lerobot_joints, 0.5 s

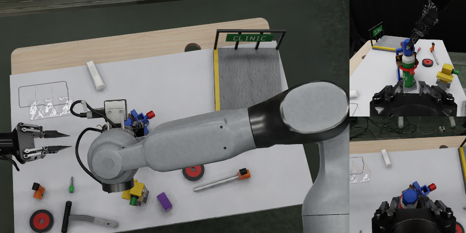R joints 37 83 -76 98 157 9 78, 498 91 196, 50 -4 -86, -6 -100 1, 42. L joints -4 -24 53 -73 -56 -11 71, 484 238 179, 8 -86 -50, -100 -9 0, 26. Camera 107 29 1270, 35 -5 -94, -14 -99 0
{"right_j1.pos": 37.0, "right_j2.pos": 82.9, "right_j3.pos": -75.7, "right_j4.pos": 97.7, "right_j5.pos": 157.2, "right_j6.pos": 8.9, "right_j7.pos": 78.0, "right_grip.pos": 48, "left_j1.pos": -4.5, "left_j2.pos": -23.5, "left_j3.pos": 53.2, "left_j4.pos": -73.5, "left_j5.pos": -56.2, "left_j6.pos": -10.5, "left_j7.pos": 70.6, "left_grip.pos": 30}

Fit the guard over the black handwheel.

{"right_j1.pos": 37.5, "right_j2.pos": 79.5, "right_j3.pos": -76.4, "right_j4.pos": 100.7, "right_j5.pos": 154.8, "right_j6.pos": 1.9, "right_j7.pos": 73.3, "right_grip.pos": 52, "left_j1.pos": -4.5, "left_j2.pos": -23.5, "left_j3.pos": 53.2, "left_j4.pos": -73.5, "left_j5.pos": -56.2, "left_j6.pos": -10.5, "left_j7.pos": 70.6, "left_grip.pos": 29}
